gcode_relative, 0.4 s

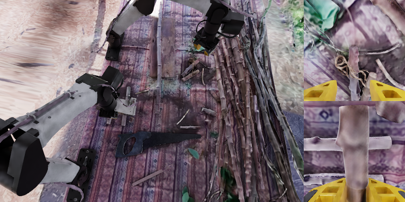R 94 -64 71, 6 -1 -100, 1 -100 1, 18. L 457 280 106, 6 7 -100, 78 -62 0, 35. Camera 274 -247 729, -4 35 -93, 99 12 0

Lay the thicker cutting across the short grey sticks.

T1 G91 G1 X-0.7 Y0.6 Z-6.3 A0.0 B0.1 C0.0 S1.1
T2 G91 G1 X-0.4 Y0.3 Z0.2 A0.0 B-0.1 C0.0 S36.0
